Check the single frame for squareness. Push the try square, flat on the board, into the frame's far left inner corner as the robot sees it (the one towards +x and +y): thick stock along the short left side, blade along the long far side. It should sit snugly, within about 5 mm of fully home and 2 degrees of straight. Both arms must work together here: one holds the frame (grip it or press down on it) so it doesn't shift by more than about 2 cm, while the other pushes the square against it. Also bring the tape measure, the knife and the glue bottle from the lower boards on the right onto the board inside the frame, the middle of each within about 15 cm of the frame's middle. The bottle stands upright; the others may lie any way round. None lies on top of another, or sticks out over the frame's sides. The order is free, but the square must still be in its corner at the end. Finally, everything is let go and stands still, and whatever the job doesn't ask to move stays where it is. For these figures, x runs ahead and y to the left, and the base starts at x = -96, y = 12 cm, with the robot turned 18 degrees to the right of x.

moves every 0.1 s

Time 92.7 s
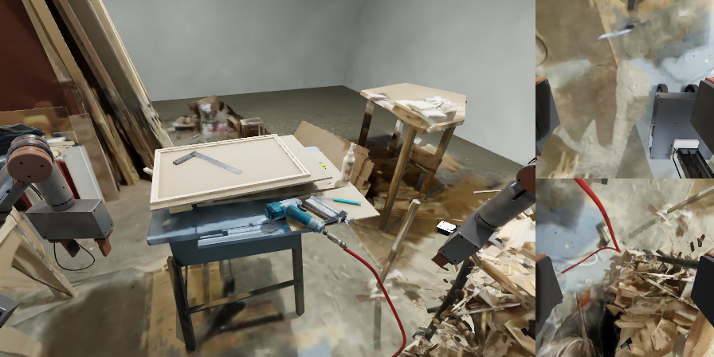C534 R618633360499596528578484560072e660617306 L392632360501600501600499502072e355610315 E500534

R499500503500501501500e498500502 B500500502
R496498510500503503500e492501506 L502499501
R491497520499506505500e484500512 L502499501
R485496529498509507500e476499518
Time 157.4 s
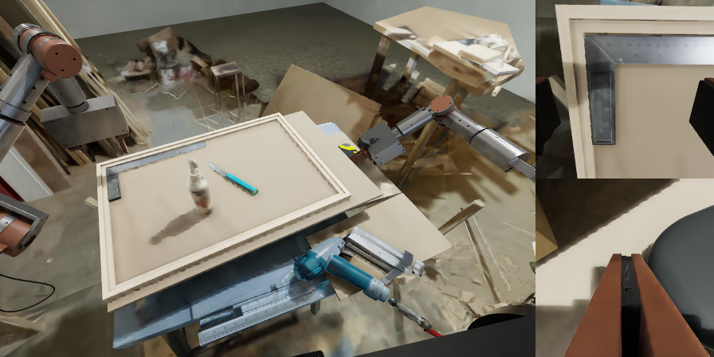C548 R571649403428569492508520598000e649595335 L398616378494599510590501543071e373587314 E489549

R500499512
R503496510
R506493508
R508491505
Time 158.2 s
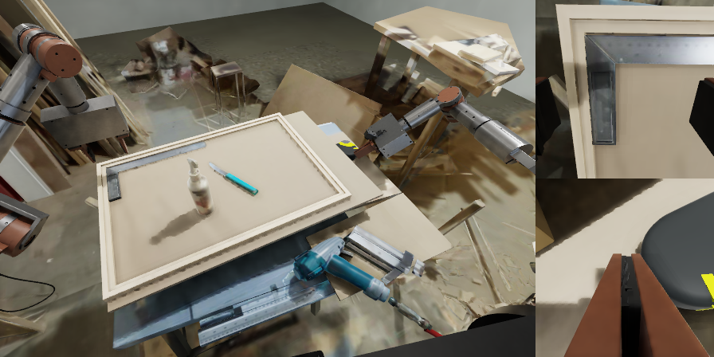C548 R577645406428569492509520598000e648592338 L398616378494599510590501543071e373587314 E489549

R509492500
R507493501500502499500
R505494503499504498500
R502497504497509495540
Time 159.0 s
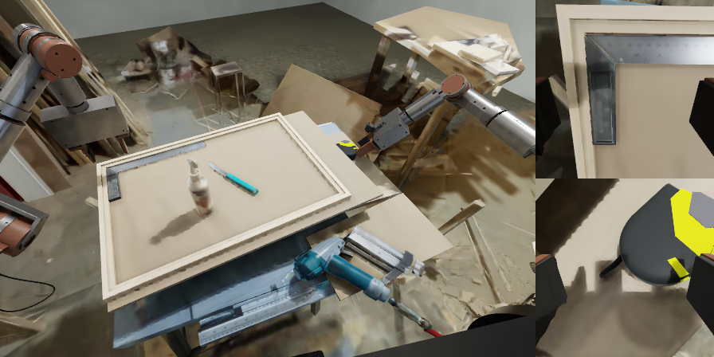C548 R578641410440580505540524588069e654587336 L398616378494599510590501543071e373587314 E489549

R496498506496515491500
R496499506496515492500
R496498506496515491500
R495498506496515491500
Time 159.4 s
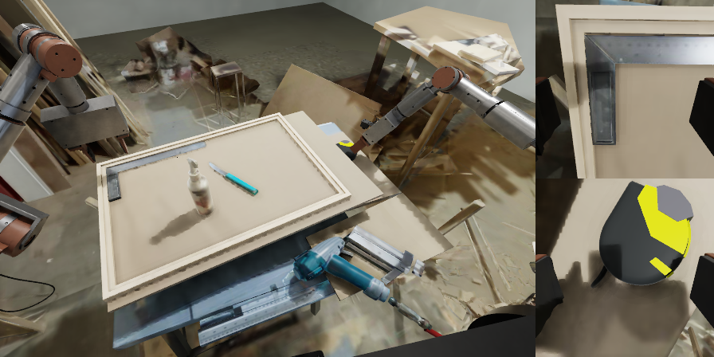C548 R577641413453588513563523574071e652584338 L398616378494599510590501543071e373587314 E489549

R495498507496515491500
R495498506496514492500
R495497506497513492500
R496498504498508495500
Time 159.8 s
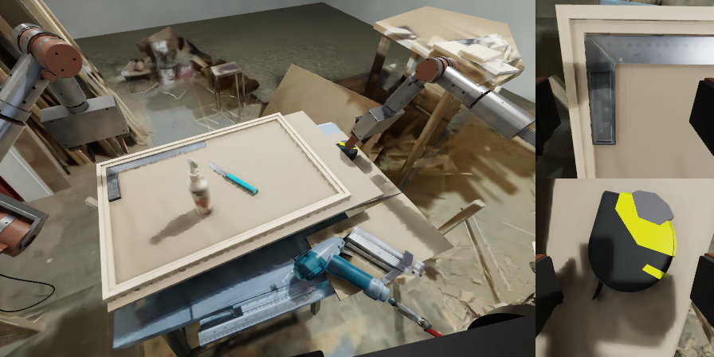C548 R576640415467593516579518558071e646582343 L398616378494599510590501543071e373587314 E489549

R496498503498507496500
R497499503497510494500
R496498504497510494500
R497498503499505497500
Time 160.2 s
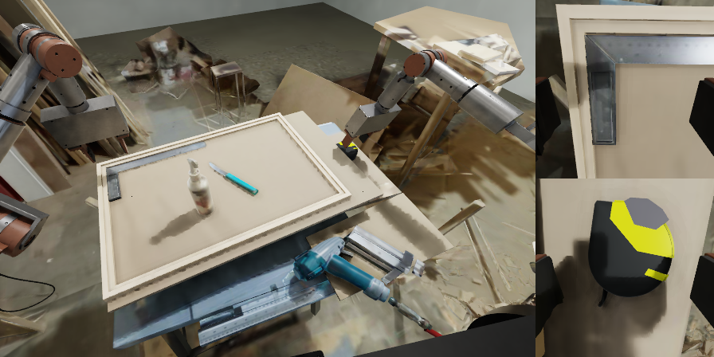C548 R574640416476596515587514547071e641580346 L398616378494599510590501543071e373587314 E489549

R497499503499505498500
R498500503498507496500
R497499503498506496500
R497499502498506497500
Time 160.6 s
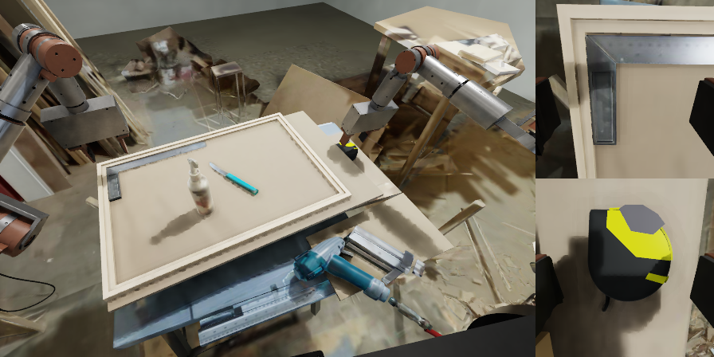C548 R574640417483597515592511538071e636579348 L398616378494599510590501543071e373587314 E489549

R498499502499505497500
R498499502499504497500
R498499502498505497500
R498499502499505498500
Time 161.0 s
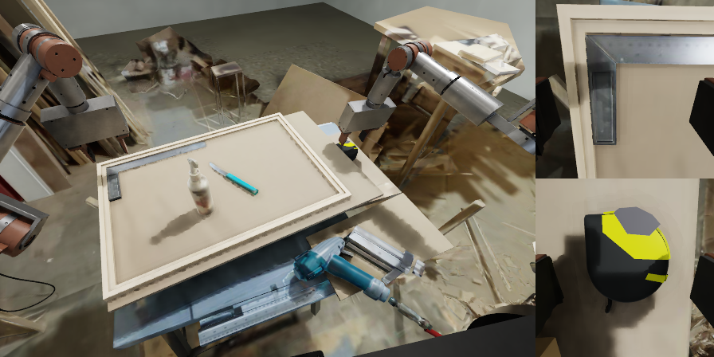C548 R573639418488598514595507531071e632578350 L398616378494599510590501543071e373587314 E489549

R498499502499505498500
R498500502498505497500
R498500502499505497500
R498499501499503498500
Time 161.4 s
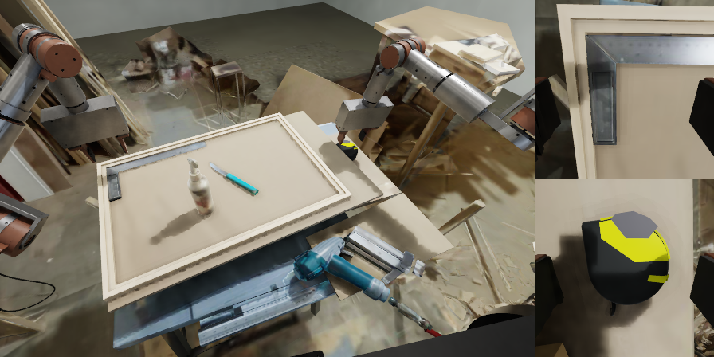C548 R573639419493599512597504524071e628577352 L398616378494599510590501543071e373587314 E489549

R499499501499503498500
R498499502499505497500
R498500502499505497500
R498500501499504498500
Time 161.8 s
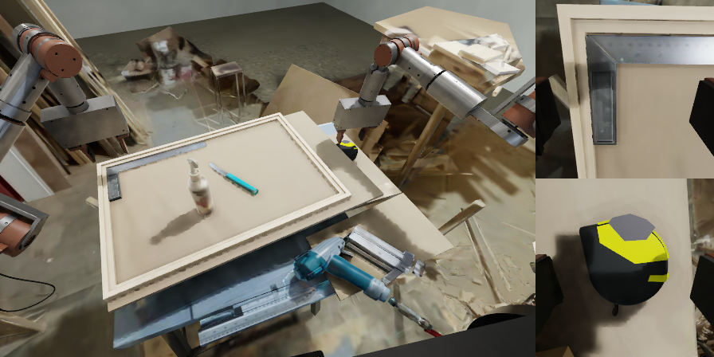C548 R572639419498599511598501517071e624576353 L398616378494599510590501543071e373587314 E489549

hold
hold
hold
hold
R503502501501496504500
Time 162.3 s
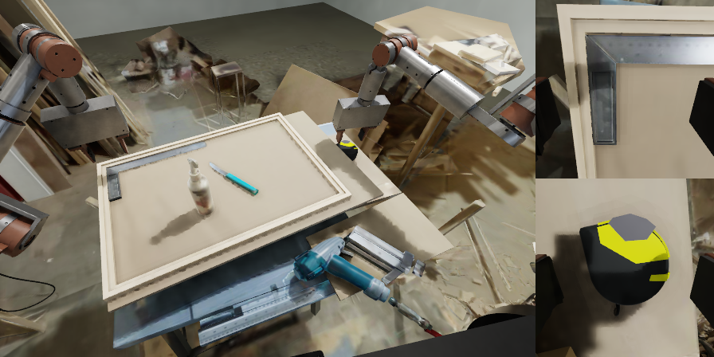C548 R572639419497599511598501518071e624576352 L398616378494599510590501543071e373587314 E489549

R506503501502492508500
R509505500502490510500
R512507500503489512500
R509507499502492509500
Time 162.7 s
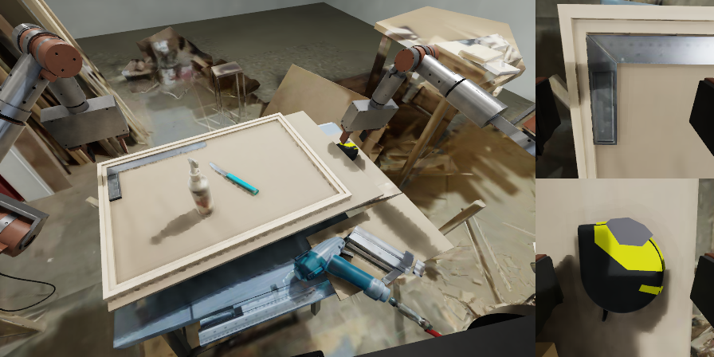C548 R576641420481597513594514532071e635579349 L398616378494599510590501543071e373587314 E489549

R508507499501495505500
R503507500501497503500
R502509500
R500509499
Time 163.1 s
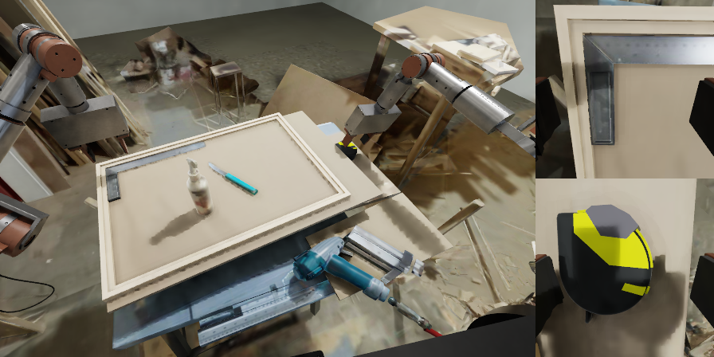C548 R577644420477596513592517536071e638582347 L398616378494599510590501543071e373587314 E489549

R500509499
R499508499
R497506499
R495503498
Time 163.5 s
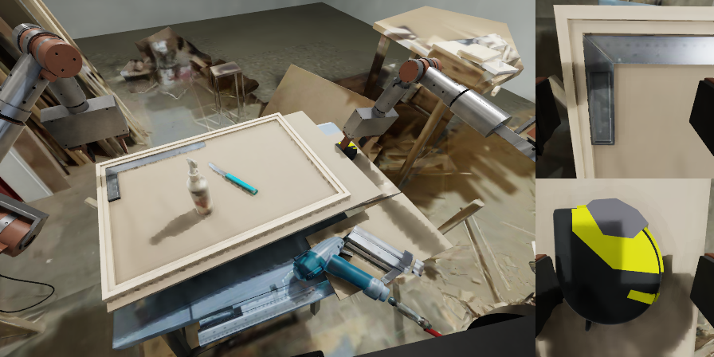C548 R576646419476596513592518536071e637583347 L398616378494599510590501543071e373587314 E489549

R494501498
R494501498
R494501498
R494501498
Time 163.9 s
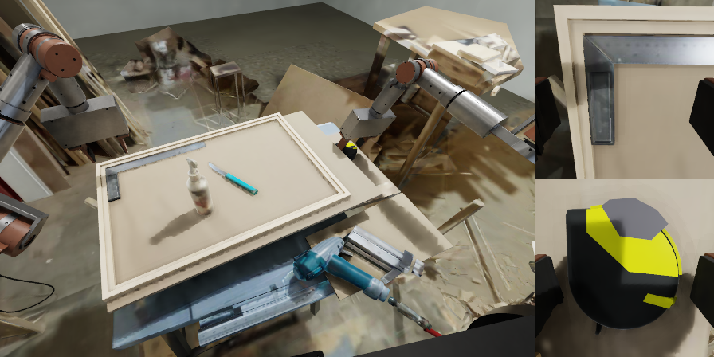C548 R573647418476596513592518536071e636583347 L398616378494599510590501543071e373587314 E489549

R494502498
R496504498
R498506499
R499506500
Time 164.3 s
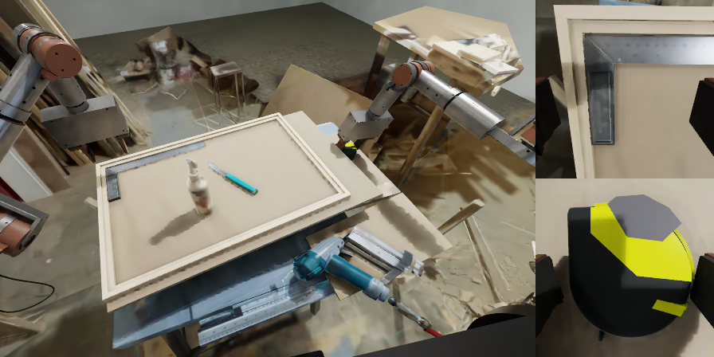C548 R572648418476596514592518536071e636584347 L398616378494599510590501543071e373587314 E489549

R499506500500500499500
R502504500502501494500
R504503501504502489500
R504502502504502489500
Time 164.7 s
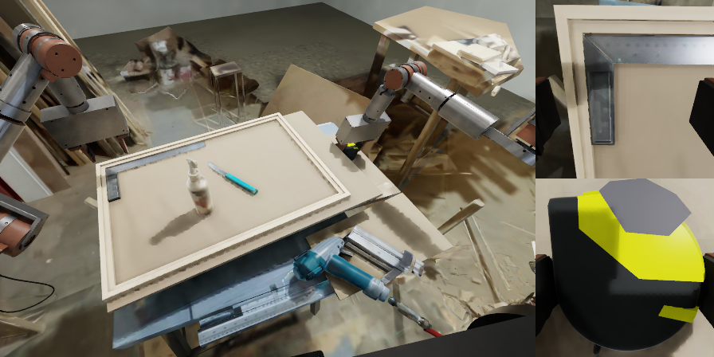C548 R573651418487598517594507534072e634584348 L398616378494599510590501543071e373587314 E489549

R502500502503502490500
R501500502502501494500
hold
R500501500500500500488
